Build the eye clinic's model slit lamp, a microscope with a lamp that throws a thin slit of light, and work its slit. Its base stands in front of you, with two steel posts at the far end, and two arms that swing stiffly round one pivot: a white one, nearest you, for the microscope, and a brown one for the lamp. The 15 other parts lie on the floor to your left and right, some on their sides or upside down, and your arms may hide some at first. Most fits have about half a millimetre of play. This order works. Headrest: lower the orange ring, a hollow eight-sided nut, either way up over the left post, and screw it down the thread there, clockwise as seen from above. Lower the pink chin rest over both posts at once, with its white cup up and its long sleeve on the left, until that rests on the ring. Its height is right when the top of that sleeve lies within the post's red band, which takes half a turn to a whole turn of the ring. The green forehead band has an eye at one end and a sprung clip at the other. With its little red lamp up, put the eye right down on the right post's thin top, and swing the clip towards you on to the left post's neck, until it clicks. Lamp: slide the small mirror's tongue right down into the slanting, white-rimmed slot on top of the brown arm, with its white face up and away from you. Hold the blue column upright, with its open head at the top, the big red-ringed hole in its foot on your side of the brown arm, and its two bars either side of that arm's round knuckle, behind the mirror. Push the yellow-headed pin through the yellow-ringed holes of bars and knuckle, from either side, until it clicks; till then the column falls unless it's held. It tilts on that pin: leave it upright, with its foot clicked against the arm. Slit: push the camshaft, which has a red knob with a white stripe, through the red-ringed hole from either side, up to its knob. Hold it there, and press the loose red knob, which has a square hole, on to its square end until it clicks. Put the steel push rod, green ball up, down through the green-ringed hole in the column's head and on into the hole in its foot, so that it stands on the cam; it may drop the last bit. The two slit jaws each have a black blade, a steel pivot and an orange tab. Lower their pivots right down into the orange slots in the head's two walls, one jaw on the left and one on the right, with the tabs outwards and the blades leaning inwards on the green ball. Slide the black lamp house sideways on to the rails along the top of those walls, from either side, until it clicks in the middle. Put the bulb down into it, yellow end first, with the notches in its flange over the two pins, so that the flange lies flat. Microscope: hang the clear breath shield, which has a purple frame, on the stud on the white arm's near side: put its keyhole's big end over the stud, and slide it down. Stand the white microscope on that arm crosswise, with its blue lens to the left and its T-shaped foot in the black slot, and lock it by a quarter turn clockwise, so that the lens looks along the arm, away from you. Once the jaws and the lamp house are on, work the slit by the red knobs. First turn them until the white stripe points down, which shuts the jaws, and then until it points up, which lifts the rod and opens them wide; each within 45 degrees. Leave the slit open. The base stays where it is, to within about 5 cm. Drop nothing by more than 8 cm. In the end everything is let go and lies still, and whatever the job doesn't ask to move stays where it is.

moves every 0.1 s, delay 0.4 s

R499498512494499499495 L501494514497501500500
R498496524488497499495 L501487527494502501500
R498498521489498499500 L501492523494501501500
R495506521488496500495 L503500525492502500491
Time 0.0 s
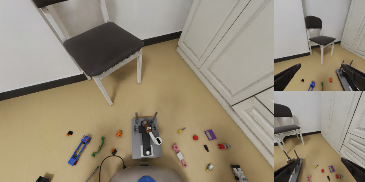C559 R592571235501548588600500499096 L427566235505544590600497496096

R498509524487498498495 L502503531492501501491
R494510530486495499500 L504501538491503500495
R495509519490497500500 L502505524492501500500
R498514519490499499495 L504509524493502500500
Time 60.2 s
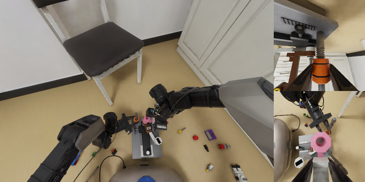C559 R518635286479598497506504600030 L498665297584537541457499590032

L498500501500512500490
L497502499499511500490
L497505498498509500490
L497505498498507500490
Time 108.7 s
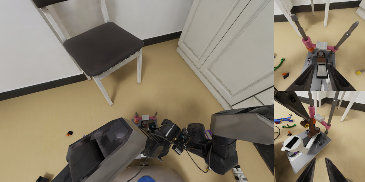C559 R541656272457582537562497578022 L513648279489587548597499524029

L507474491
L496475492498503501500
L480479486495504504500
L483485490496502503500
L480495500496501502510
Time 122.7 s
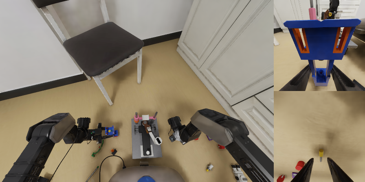C559 R571693281535591521451499587032 L456683279585550516519500402039

L500500500500500500518
L500500500500500500513
hold
hold
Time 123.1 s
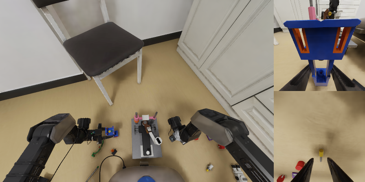C559 R571693281535591521451499587032 L456684279585550516519499402041

hold
hold
L492495502
L484489503501499500500
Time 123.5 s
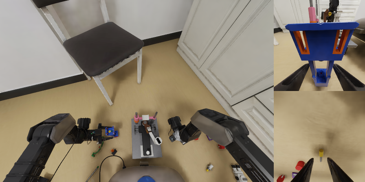C559 R571693281535591521451499587032 L456684279585550516519499402055

L481487502
L479487503
L477486501
L474484499
L474484506497499509500
L478483513494499516500
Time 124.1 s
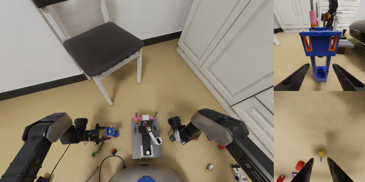C559 R571693281535591521451499587032 L452681278585549516519499402055

L488479518495500517500
L496478519496501516500
L500479515495502516500
L499479512495501516500
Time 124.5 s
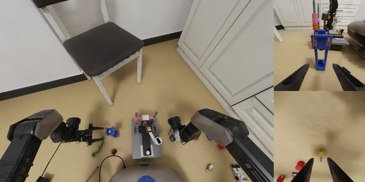C559 R571693281535591521451499587032 L443678277581557515521496402055

L500478511495500516500
L501478509495500516500
L505477507495501516500
L507477506495500516500
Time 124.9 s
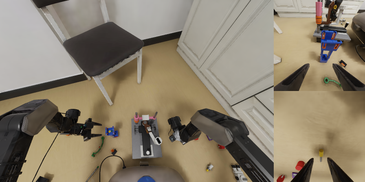C559 R571693281535591521451499587032 L440672281565576508521492403055

L510477505496500516500
L512477504496500516500
L516480501497501516505
L518482500497502516505
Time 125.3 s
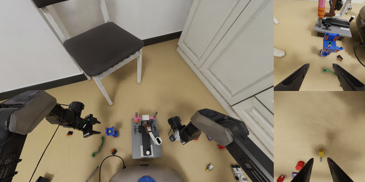C559 R571693281535591521451499587032 L439666283544590500524488404055

L520485499498503516500
L521488498499504516500
L523492494498505516500
L525496491498506516500
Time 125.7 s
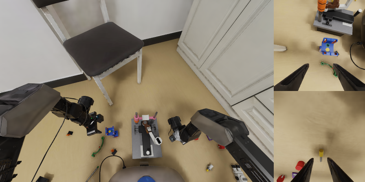C559 R571693281535591521451499587032 L443659282520598493528487405058

L526498493501507516500
L524499492501507514500
L517500494500505509500
L508507497500503504500
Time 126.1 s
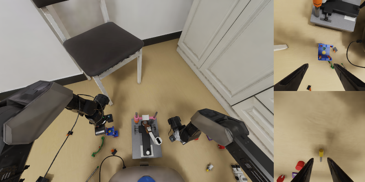C559 R571693281535591521451499587032 L450655282495599491527493404060

L501512498
L499513498500501502500
L499511499
L499510500501500502500
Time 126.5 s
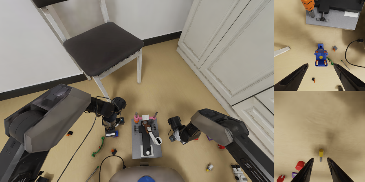C559 R571693281535591521451499587032 L458653280479598494520498402060

L499510500
L500510500
L499509500500501501500
L499505500
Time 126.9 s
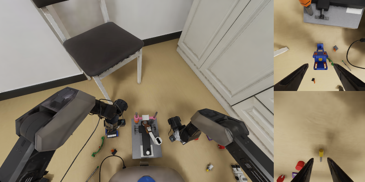C559 R571693281535591521451499587032 L458657279476597494520499402060

L499503500
hold
hold
hold
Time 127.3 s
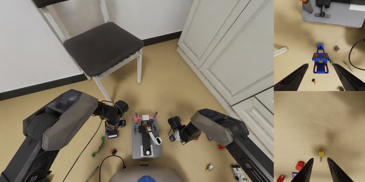C559 R571693281535591521451499587032 L458660279475597495519499402060

R501506500 L496509501
R502511502 L492517500500499500500
R504514503499501500500 L491521497
R507516500 L491522496
R508517501 L493522497
R508518500 L493522497
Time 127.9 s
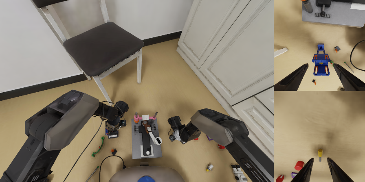C559 R571693283535591521451498587032 L458662280475597496519500402060

R508519499 L495516497
R508519498 L497509498500500501500
R506514499 L499504500
R505509499500501499500
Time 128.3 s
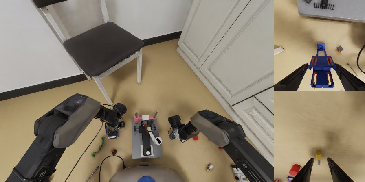C559 R572698285535591521452498588032 L456669279475597495520500402060

R502505499
R501503498
R501501498500500499468 L500500500500500500468
R501501498500500499468 L500500500500500500468
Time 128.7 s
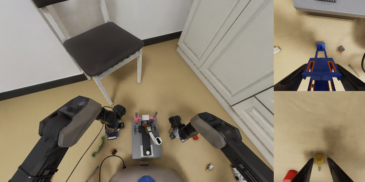C559 R575703286535591520452499588032 L455673279474597495520500402060

R501501498500500500482 L500500500500500500481
R500501498500500500486 L500500500500500500485
R500501499500500500486 L500500500500500500485
R500501499499500500486 L500500500500500500485
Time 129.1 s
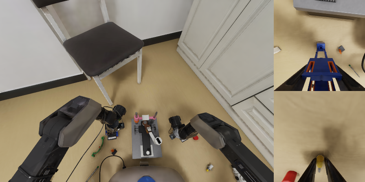C559 R575704286535591521452499588017 L455673279474597495520500402046

R498493500500500500490 L501491501
R495486502501500500490 L502482501
R497475501 L502472502
R499465505501500501490 L501465504
R499473506 L502474505
R497485509 L502486504
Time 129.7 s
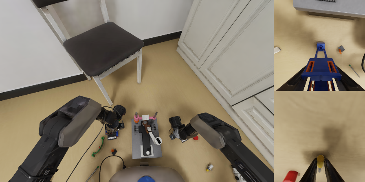C559 R575703284536591520452500588015 L455672278474596495520500402044

R496494507 L501494502
R497498502 L501497499
R497498501 L501498499
R497499501 L501498499
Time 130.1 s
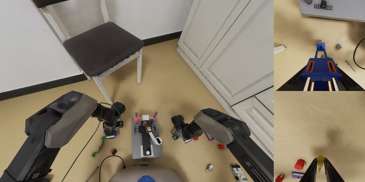C559 R577695284537591519453501588015 L454664279474597495519500402044

R497499501 L501498500
R498499501 L500498500
hold
hold
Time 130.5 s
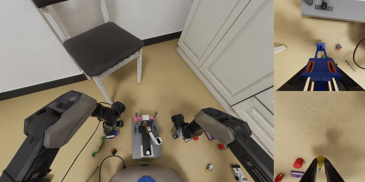C559 R577694285536591519453500588015 L455663279474597495520500402044

hold
hold
hold
hold
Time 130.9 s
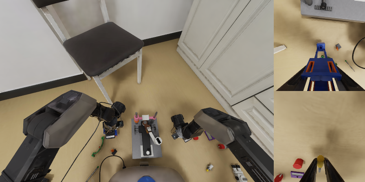C559 R576694285536591520453500588015 L455663279474596495520500402044

hold
R498489501500501501490 L502488500501501500490
R497478501501502502490 L503477500501503499490
R497478504504509505490 L511476502502509498490
R497483507506515507490 L516481504503515498490
R498489506505516508490 L519487500503518499490
R498491503504515508490 L518491496502518499490
R498492502504515507490 L518492494501518499490
R497493502504516507490 L517492495502517500490
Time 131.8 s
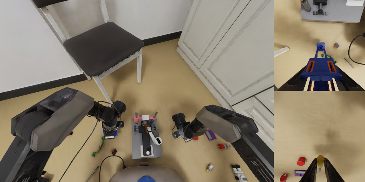C559 R575689285533592519462494592015 L457657279474597498511501401044

R496494502503516508490 L517493494502517500490
R496494502503516508490 L517493494502518500490
R497493502503516507490 L516493493502518501490
R498494501502516507490 L517493494502518501490
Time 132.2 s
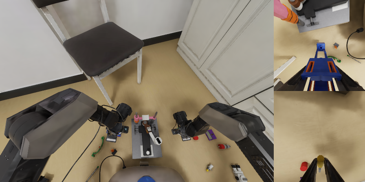C559 R572685285526595519485485598015 L463653277476597507485503401044

R498494502502516508490 L517492493502518501490
R498494502502516507490 L516492493502517501490
R499494501502517507490 L516492492502517501490
R498494501501517507490 L516492492502517501490
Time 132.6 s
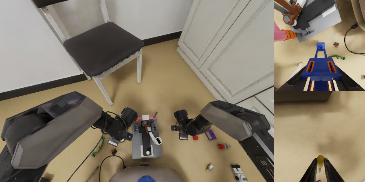C559 R569683286519597518511480597015 L470651275477596515461505408044

R498494501501516507490 L516491491502518502490
R498493502501516507490 L516490492503518502490
R498494501500517507490 L516490492503517502490
R499494502500517507490 L516490491503517502490
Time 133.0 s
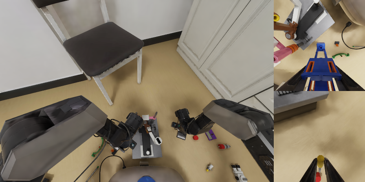C559 R566681286511598517536480591015 L476648272480595523439506421044

R499494502500516507490 L517490491503517502490
R499494501500516507490 L517489491503517503490
R498494501499517507490 L518489491503517503490
R498493501499517507490 L520489491503517503490
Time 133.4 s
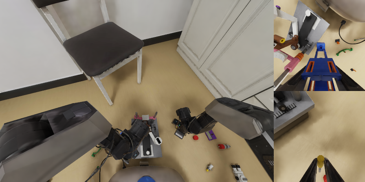C559 R564679287504599516559484579015 L482644268483594531421506439044

R498493502499517507490 L526492491503517504490
R498493501498517507490 L531495491502516504490
R498493501498516507490 L535499496501509502490
R498493501498516507490 L535502501500503501490
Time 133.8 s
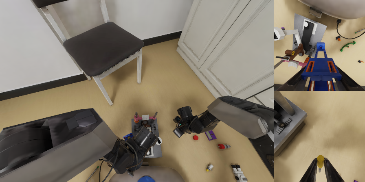C559 R562677287497599515578493562015 L488640265487592538408503461044

R499494501497517506490 L526504503
R499493501497517506490 L518504502
R498493501497516507490 L512504500
R498493501497516507490 L512503501
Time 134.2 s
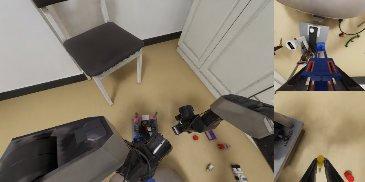C559 R559674287489598514591504541015 L500636264490590543403501476044

R498493501496517506490 L513503501
R498492501496517507490 L512503502
R497492501496516507490 L512503501
R499492501496516506490 L512503501
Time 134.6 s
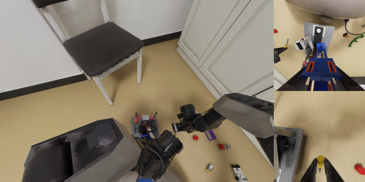C559 R557672286482598513597515517015 L507637265490590543403501476044

R498492501496516506490 L513502501
R498492501495516507490 L512502502
R497492501495516507490 L507501505498500499490
R498492502495516506490 L502500507496499498490
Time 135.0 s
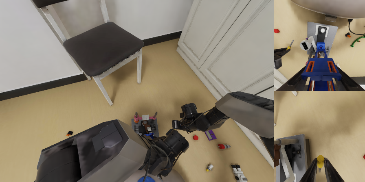C559 R554669286475596512596526492015 L511637266490590543403501476044

R498491501494516506490 L499500507495499498490
R497491501494516507490 L498501507496499499490
R497491501494515507490 L498503505495500500490
R498491500493515506490 L499505502495500500490
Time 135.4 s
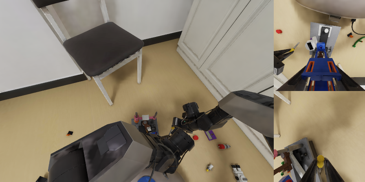C559 R552666286468594511588534468015 L515637267491591541403501477044

R497491501493515506490 L500504503496500499490
R497491501493515506490 L500501504496500499490
R497491499492515506490 L499500504
R497491499492515507490 L499501503
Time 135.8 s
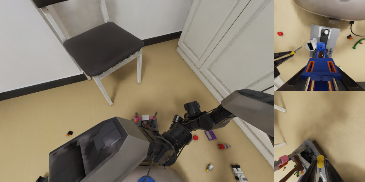C559 R549662286461592510575538445015 L515637268493593535403501477044

R494490499492515507490 L499503500
R492490499492514506490 L500503500
R491490499492513506490 L500503500
R491490498491514507490 L500502500
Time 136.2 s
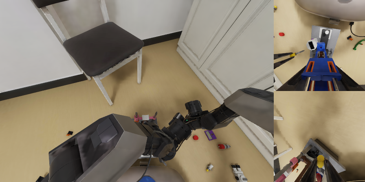C559 R547658286455589510556537426015 L515636269494595531403501477044

R490494497494509504490 L499502500
R489497496497504501490
R488499496498502501490
R490500496499501501490
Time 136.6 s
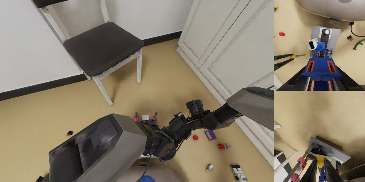C559 R544655285449585509535530411014 L516636270494595531403501477044

R492501497499501500490
R493501497
R492500498
R492499498
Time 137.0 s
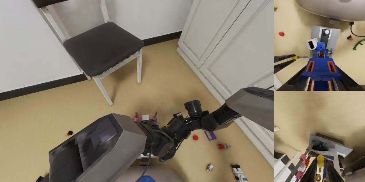C559 R540653284446584509527527407014 L515636270494595531403501476044

R494500499
R497501499
hold
hold
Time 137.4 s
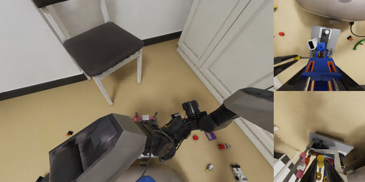C559 R538653283447584508526526407014 L515636270494595531403501476044

hold
L499500503
L498501506
L497501509499500501490
L497500509
L498500507499500500490
L499501504
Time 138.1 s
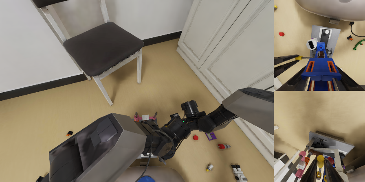C559 R537653283447584508526526407014 L515637270494595531403501476044

L499501503498500500490
L499501503
L499501504498501500490
L499501503
